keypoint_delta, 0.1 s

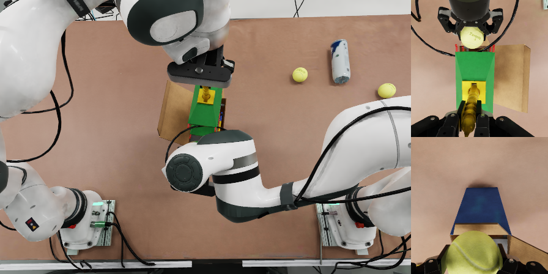R -12 746 232, 9 91 40, -99 2 16, 68. L -7 542 353, 0 100 0, -99 0 15, 19. Camera 1039, -1 94 35, 100 1 0

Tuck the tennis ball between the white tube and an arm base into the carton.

R495507513456501511533497498 L500500500519500497481500503
